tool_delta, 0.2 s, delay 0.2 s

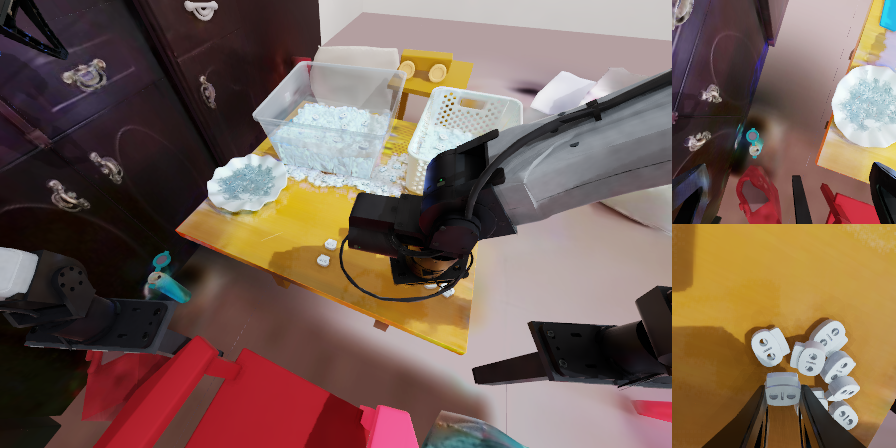R 136 399 186, 15 96 23, 99 -17 3, 22. L -429 113 384, 2 89 45, 100 1 -6, 98. Camera 425, -2 81 59, 100 2 0

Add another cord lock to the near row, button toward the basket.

R515462460506491514495 L500500500
